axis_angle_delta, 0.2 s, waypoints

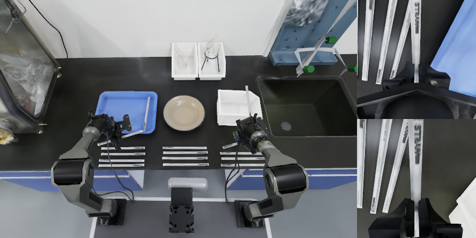R 306 -303 79, 14 -23 -96, 95 32 6, 4. L 322 293 70, 15 -8 -99, 94 34 11, 6. Camera -82 -7 970, 49 2 -87, 1 -100 -1

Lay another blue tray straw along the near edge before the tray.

right position: -0.5 -0.5 -3.7; rotation: -0.15 0.35 -0.93 9.6; gripper: 0.0
left position: -0.4 0.0 -2.6; rotation: 0.08 0.03 -1.00 9.9; gripper: 0.0
